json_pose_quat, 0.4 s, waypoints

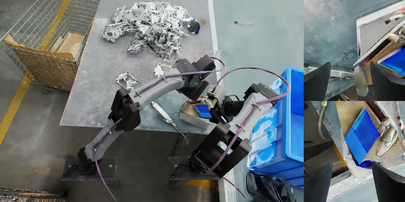R 184 -298 166, 38 53 -76, 85 -52 6, 60. L 294 -200 138, 34 -27 -90, -64 -77 0, 61. Camera -150 -18 876, 49 -2 -87, -1 -100 2
{"right": {"position": [0.184, -0.298, 0.166], "rotation": [0.142, -0.813, -0.467, -0.317], "gripper": 0.060}, "left": {"position": [0.294, -0.200, 0.138], "rotation": [0.074, 0.918, -0.329, 0.210], "gripper": 0.061}}

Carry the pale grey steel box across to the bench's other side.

{"right": {"position": [0.194, -0.306, 0.206], "rotation": [0.117, -0.885, -0.364, -0.264], "gripper": 0.087}, "left": {"position": [0.268, -0.146, 0.204], "rotation": [0.079, 0.915, -0.318, 0.234], "gripper": 0.087}}
